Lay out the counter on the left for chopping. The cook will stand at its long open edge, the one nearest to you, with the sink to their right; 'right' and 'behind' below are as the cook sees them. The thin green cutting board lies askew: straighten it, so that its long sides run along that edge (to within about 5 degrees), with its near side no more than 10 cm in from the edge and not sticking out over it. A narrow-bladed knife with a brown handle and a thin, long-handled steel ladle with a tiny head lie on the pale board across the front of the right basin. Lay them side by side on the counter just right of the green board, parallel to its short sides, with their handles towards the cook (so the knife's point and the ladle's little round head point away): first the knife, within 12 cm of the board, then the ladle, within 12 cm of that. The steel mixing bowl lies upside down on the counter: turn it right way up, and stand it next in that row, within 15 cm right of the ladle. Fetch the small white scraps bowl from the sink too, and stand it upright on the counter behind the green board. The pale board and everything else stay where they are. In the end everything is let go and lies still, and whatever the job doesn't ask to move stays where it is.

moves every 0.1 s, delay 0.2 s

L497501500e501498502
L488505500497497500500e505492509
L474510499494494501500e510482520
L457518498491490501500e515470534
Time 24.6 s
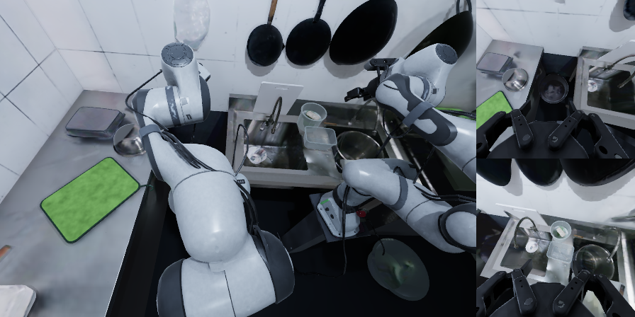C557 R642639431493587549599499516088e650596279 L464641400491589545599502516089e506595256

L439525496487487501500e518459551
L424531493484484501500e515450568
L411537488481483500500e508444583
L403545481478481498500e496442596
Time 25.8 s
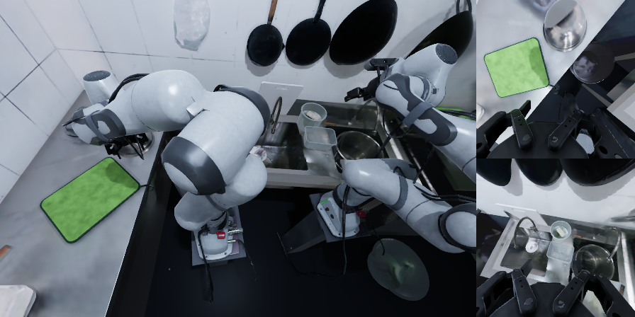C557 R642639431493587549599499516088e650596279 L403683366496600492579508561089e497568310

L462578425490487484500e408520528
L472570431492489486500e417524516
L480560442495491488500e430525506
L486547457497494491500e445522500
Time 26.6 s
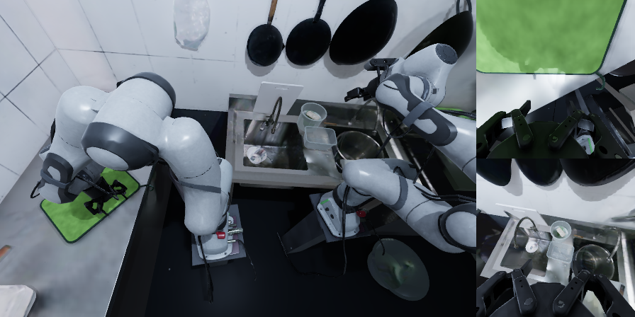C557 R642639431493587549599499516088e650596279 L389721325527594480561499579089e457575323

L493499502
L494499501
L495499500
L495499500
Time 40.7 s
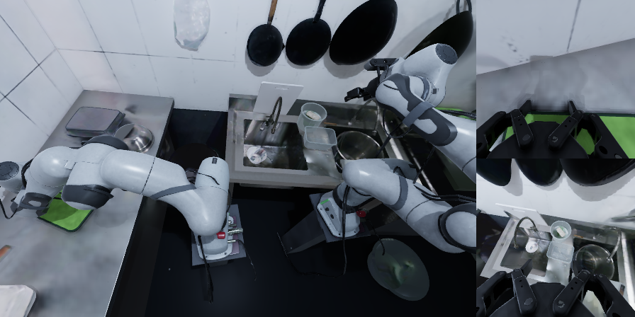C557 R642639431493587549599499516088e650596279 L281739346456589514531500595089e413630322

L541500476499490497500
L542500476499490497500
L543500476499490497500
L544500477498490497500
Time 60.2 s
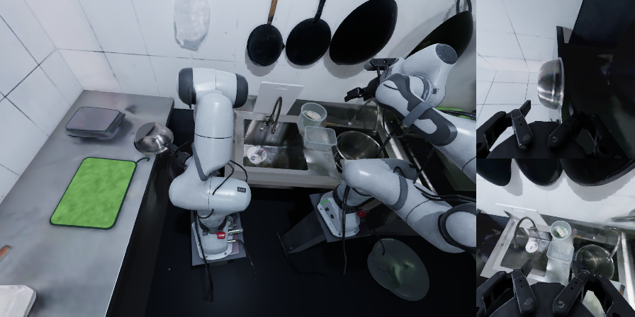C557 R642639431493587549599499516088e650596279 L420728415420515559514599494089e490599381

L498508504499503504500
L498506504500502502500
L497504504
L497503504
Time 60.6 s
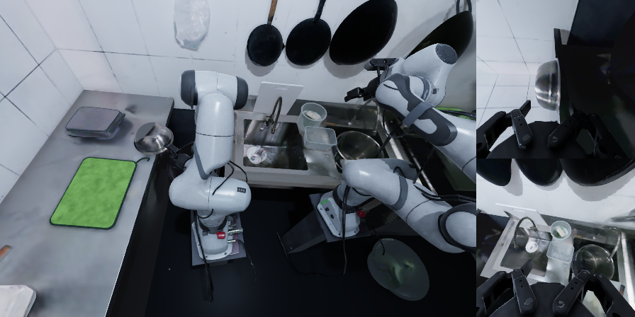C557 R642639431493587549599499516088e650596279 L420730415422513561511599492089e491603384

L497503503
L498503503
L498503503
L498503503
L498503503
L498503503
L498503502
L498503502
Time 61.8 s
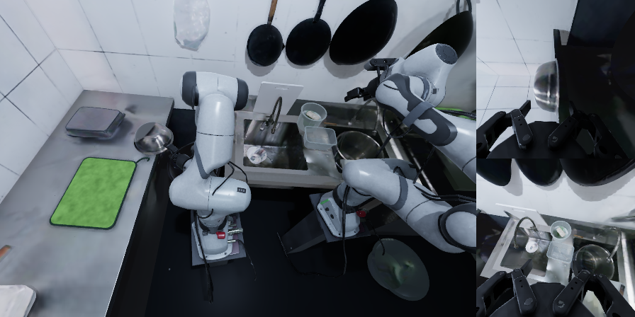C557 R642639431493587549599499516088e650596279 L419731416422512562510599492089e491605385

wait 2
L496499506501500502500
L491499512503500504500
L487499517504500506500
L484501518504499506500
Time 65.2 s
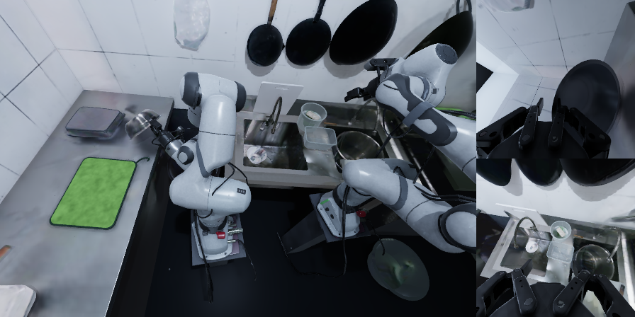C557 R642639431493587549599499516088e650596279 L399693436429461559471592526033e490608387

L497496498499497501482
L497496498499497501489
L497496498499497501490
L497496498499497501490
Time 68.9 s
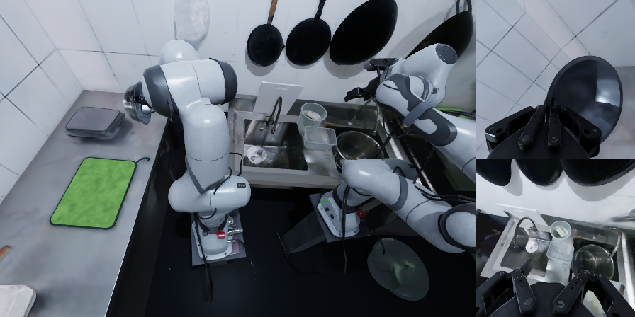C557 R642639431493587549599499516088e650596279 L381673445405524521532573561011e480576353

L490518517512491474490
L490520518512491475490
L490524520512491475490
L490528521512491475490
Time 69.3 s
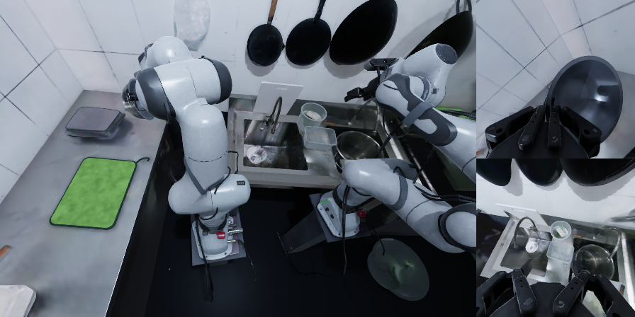C557 R642639431493587549599499516088e650596279 L377674446412546516542555572011e477576352

L491532523512492475490
L491535523512492476490
L491537524512491476490
L491538524513491476490
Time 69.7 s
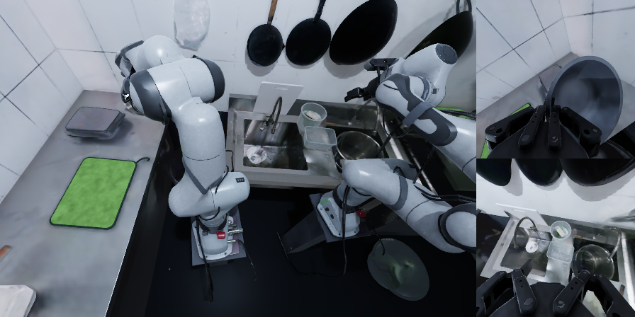C557 R642639431493587549599499516088e650596279 L374679448425565514546535582011e473578352

L492539525513491476490
L492540524513491476490
L493542524513491476490
L494544524513491476490
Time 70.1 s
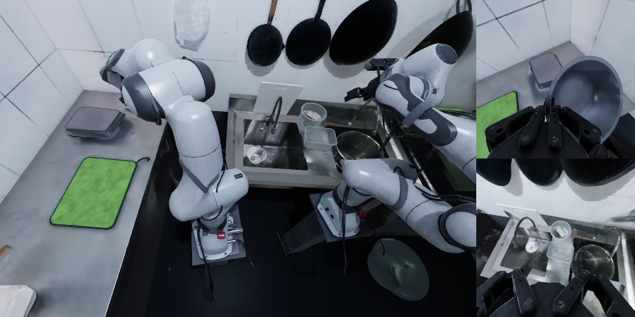C557 R642639431493587549599499516088e650596279 L372686451442580515543515589011e467581354

L495547525513490475490
L495549525513490475490
L496552524513489475490
L496554523513489475490
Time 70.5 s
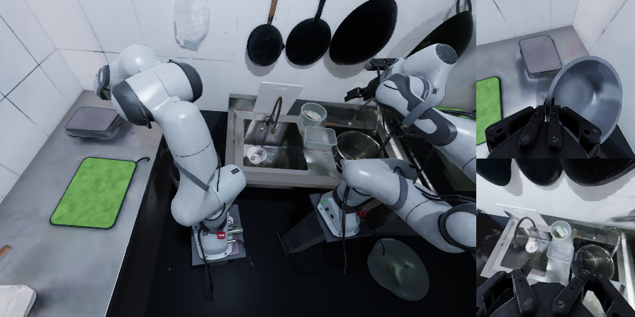C557 R642639431493587549599499516088e650596279 L371695454461590521536494593011e458586355

L499555520511490477490
L500553518509491479490
L502549516507492482490
L503541515506494485490
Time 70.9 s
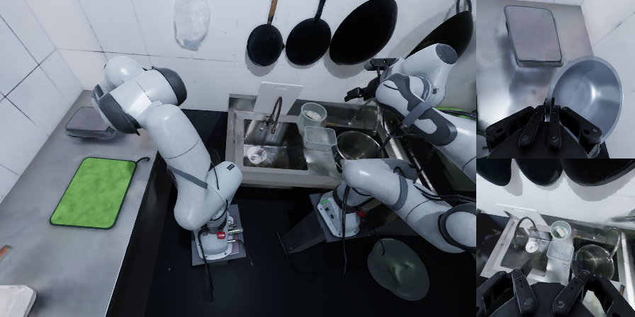C557 R642639431493587549599499516088e650596279 L370707456479594529524476594011e448592355

L504535514504495489490
L504531512503496492490
L504528511502497494490
L505526510502498494490
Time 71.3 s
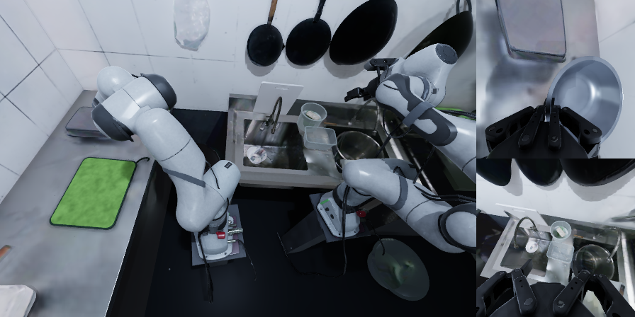C557 R642639431493587549599499516088e650596279 L370715458489594533517469594011e441598355

L504524510502498495490
L503524509502498496490
L503525509501498496490
L503525509501497497490
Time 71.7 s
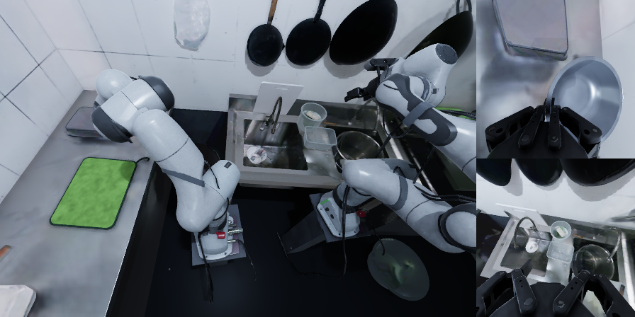C557 R642639431493587549599499516088e650596279 L370719458491594534516468593011e439600356

L503523509502497497490
L503520509502497497490
L502518510502498498490
L502516510502498498490
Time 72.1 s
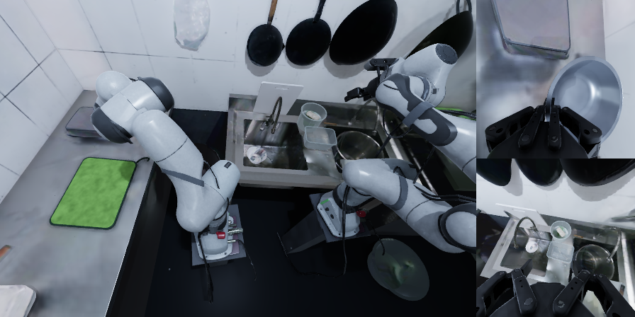C557 R642639431493587549599499516088e650596279 L370721458492594533515468594011e438602356

L502516510502498498490
L502516509502497498490
L502516509502497498490
L502516509502497498490
L502516509502497498490
L503516509502497498490
L502515508501498498490
L502511507
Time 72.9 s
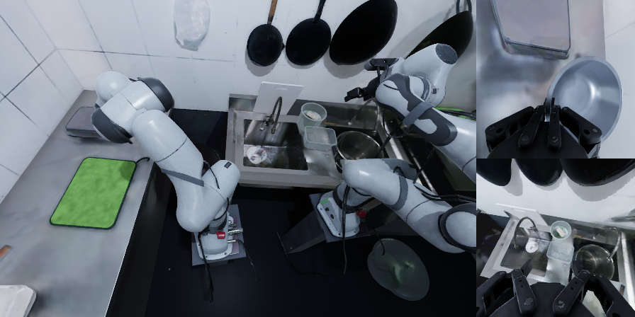C557 R642639431493587549599499516088e650596279 L370722458492594534515467593011e438602356

L501507506
L501504506
L501503505
L502503505
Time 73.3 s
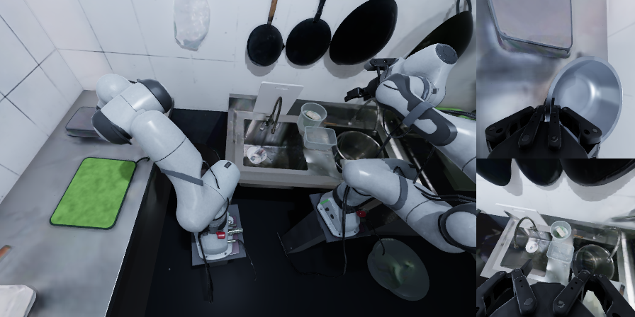C557 R642639431493587549599499516088e650596279 L370724459493594534514467593011e437604357

L502504504
L503504504
L503504504
L503504504
L503504504
L503504504
L502504503
L500503502
L499502500
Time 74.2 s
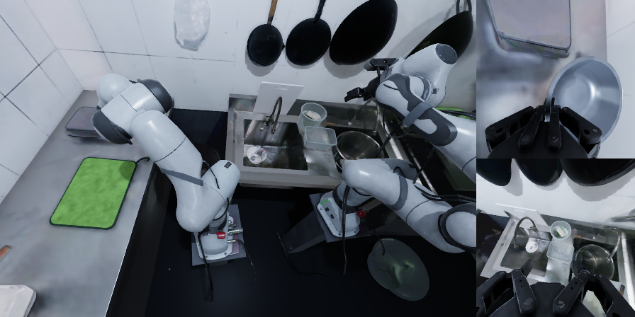C557 R642639431493587549599499516088e650596279 L371724460493593535514466593011e437604357

L498501499
L498500498
L498500498
L498500498
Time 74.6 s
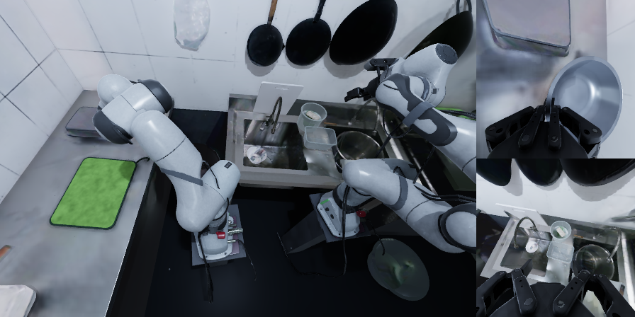C557 R642639431493587549599499516088e650596279 L371725461493593535513466593011e437605358

L498500498
L498500498
L498500498
hold
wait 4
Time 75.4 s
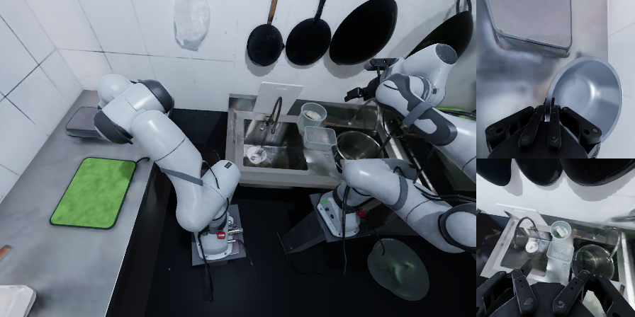C557 R642639431493587549599499516088e650596279 L371725460493594535513467593011e437605358

L500502500
L500504500
L500507500
L500509500
L500507500500500500534
L499505501501500500534
L499503502501500500533
L500503501501500500523
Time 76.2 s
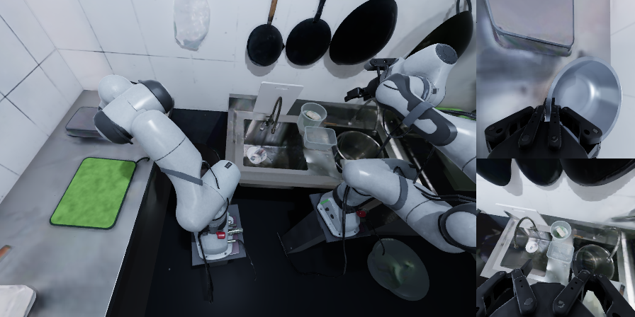C557 R642639431493587549599499516088e650596279 L371727460493594534513467594016e437606358

L500504500500500500514
L501504500500500500505
L501504500
L501504500
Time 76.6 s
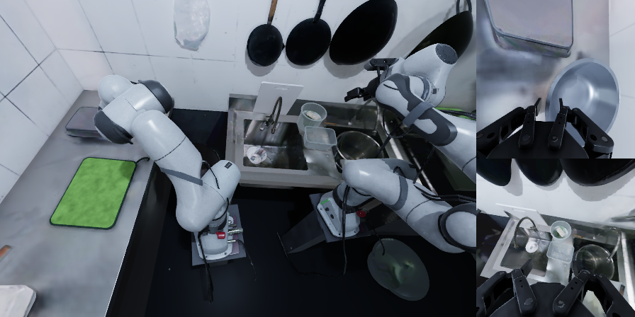C557 R642639431493587549599499516088e650596279 L371727460493594534513467593045e437606358

L501504500
L500504499
L500504499
L500503499
L500503500
L502480492
L504457484
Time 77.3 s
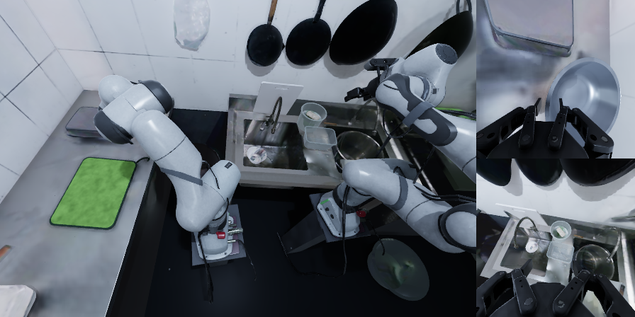C557 R642639431493587549599499516088e650596279 L371727460493594534512467593045e437605358

L512435481
L522421476
L525439476498502498500
L532440475497502498500
L536441476497501497500
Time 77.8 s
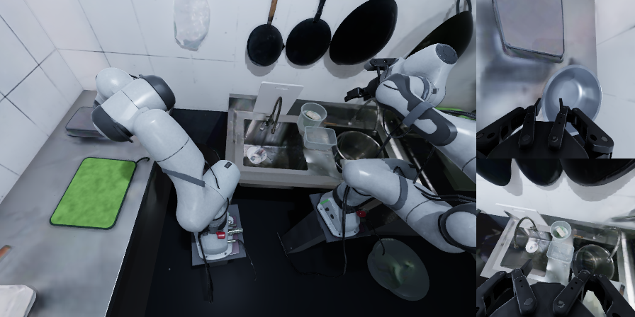C557 R642639431493587549599499516088e650596279 L370711460490592537512464593045e441598355

L532458479497501497500
L525474480497501497500
L518490481497501498500
L513501483497501497500
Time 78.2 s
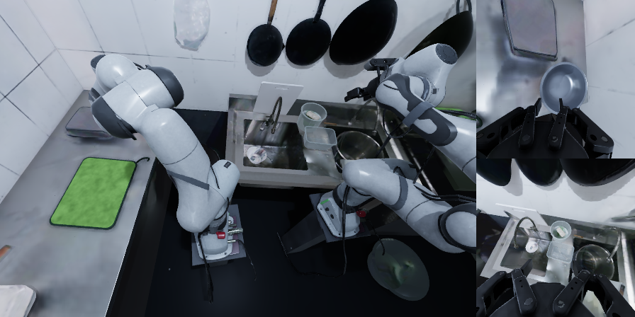C557 R642639431493587549599499516088e650596279 L376695459491593537513464593045e448588350

L511504485498501497500
L510502487498501498500
L509500488
L509499490
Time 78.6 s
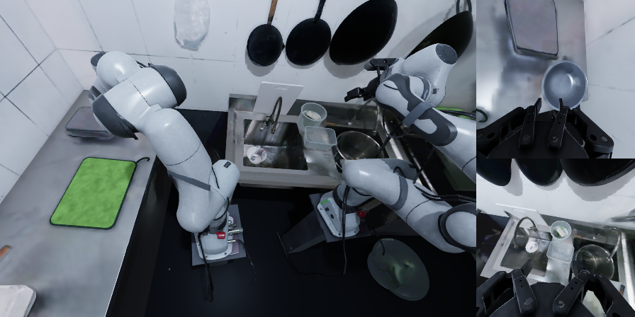C557 R642639431493587549599499516088e650596279 L377694457491593536512465593045e450586348

L509499490
L509499490
L509499490
L509499490
L509499490
L508499490
L505498491
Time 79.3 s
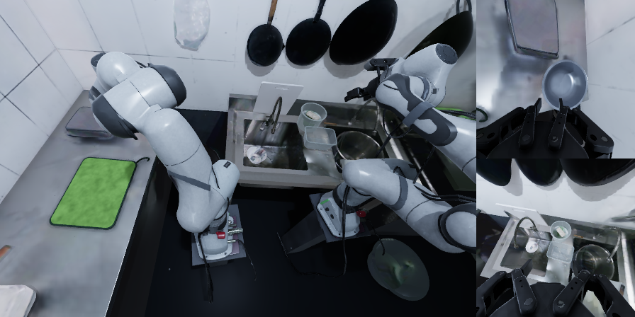C557 R642639431493587549599499516088e650596279 L378694456492593536512465593045e450586348

L503498494
L502499496
L502499497
L501500498
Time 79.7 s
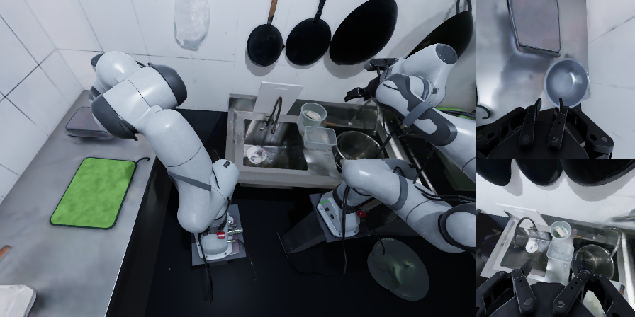C557 R642639431493587549599499516088e650596279 L379694455492593535512466593045e451585347

L501500498
L501500498
hold
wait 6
R504503501499501499500e497497502
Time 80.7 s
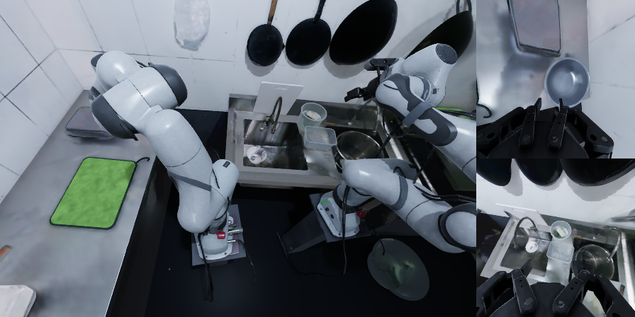C557 R642639431493587549599499516088e650596279 L380694454493593535512466593045e451585347

R517511503497502496500e488490507
R537523505493504493500e476480517
R560539505488506488500e463467530
R582554502482507485500e454456547
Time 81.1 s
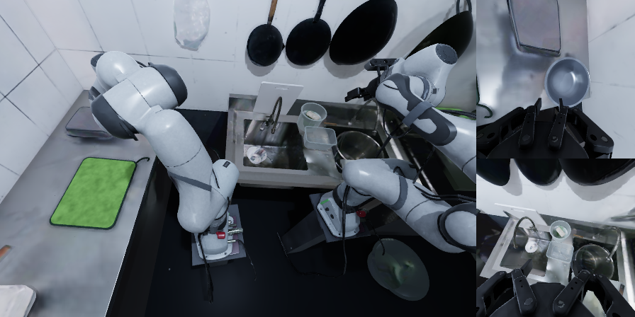C557 R643640431494587549599499515088e648595280 L380694454493594535513467593045e451585346

R598566495477507484500e451447565
R608575485474507486500e456444581
R612581472471506488500e467444595
R610584458469505493500e484448604
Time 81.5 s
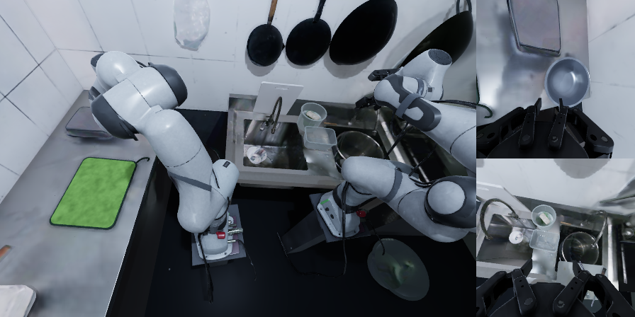C557 R662652429506593537599490509088e638588286 L380694454493594535513467593045e451585346

R576560469477502496500e497463581
R568560462478501500500e511469581
R563561452478500503500e522476578
R562567438478500506500e531480578
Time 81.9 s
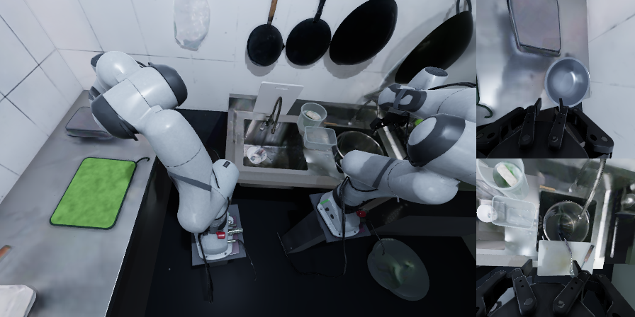C557 R695677415515599505599484505088e629573313 L380694454493594535513467593045e451585346

R556569432479500508500e540485574
R543563437483499510500e545490563
R530551451487498509500e543495549
R519535470492497506500e534498533
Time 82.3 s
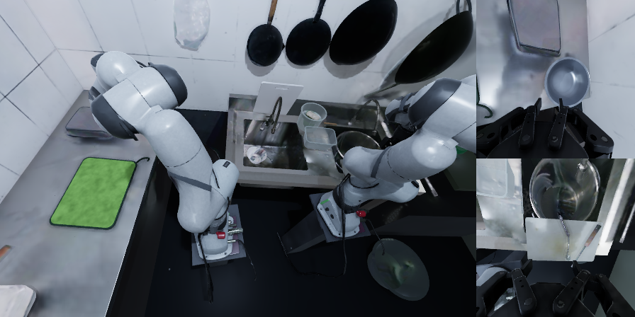C557 R711696395508598483600492505088e635568332 L380694454493594535513467593045e451585346

R512519488496497503500e521500520
R508508499498497500500
R506502504499497499500
R505500505500497498500
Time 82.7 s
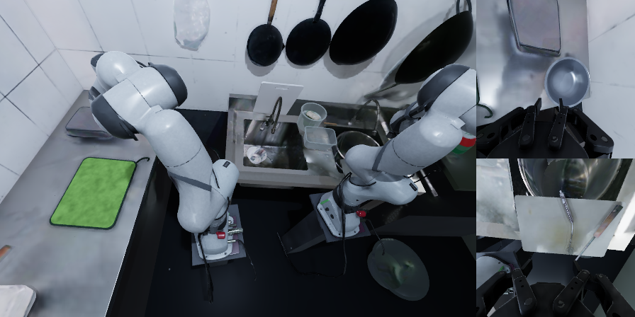C557 R716707383500597474600502505088e644567342 L380694454493594535513467593045e451585346

R505500503
R504500502
R504500502
R504500502
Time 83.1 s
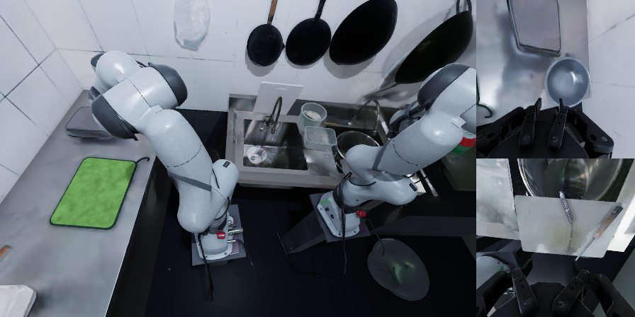C557 R716707384500597474600502506088e645567343 L380694454493594535513467593045e451585346

R504500502
R504500502
R504500501
R503501501
R502501500
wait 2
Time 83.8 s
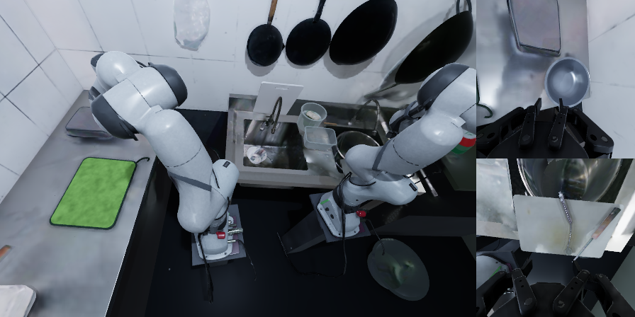C557 R717707384502597474600500508088e645567343 L380694454493594535513467593045e451585346

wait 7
R500500501500502500500e500500500
R499501503502505500500e501500501
R499503507503511500500e503500502
R499504512506519499500e506500504
R498506518508527500500e509501506
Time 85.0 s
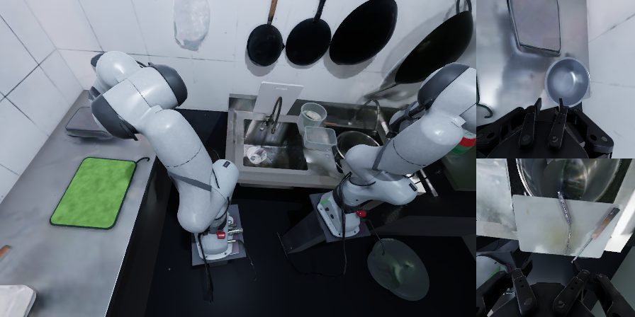C557 R718707384502597474600500507088e645567343 L380694454493594535513467593045e451585346

R500507522509534500500e511501508
R502508525510540500500e514501510
R506509528511546501500e517502512
R509509530511551501500e519502513
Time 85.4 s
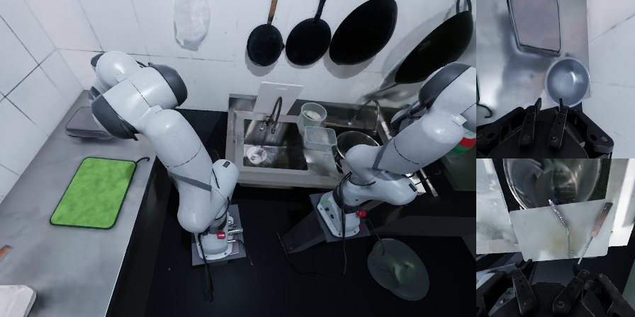C557 R718709388498598482599499483088e647567344 L380694454493594535513467593045e451585346

R512510531511556502500e521503514
R516510531511560504500e523504514
R520510530511563505500e524505514
R524510527511566506500e525505515
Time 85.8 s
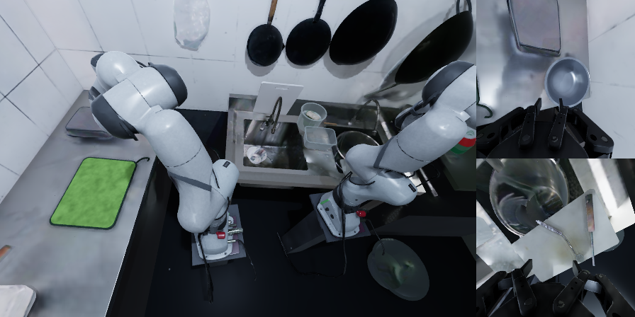C557 R721711396493600497578504438088e651567347 L380694454493594535513467593045e451585346

R528510524510569508500e526506514
R531510519509571509500e526507514
R534511515509572511500e527508514
R536511511509572512500e527508513
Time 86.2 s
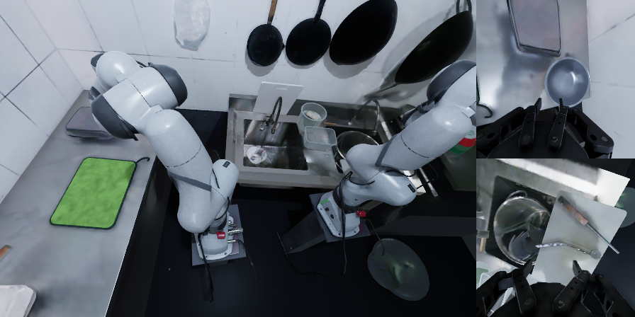C557 R728714403492599515524516404088e657569351 L380694454493594535513467593045e451585346

R537512506509572513500e527509512
R537513502509571514500e527510512
R535514499509570514500e526510511
R532515496508567515500e525511511
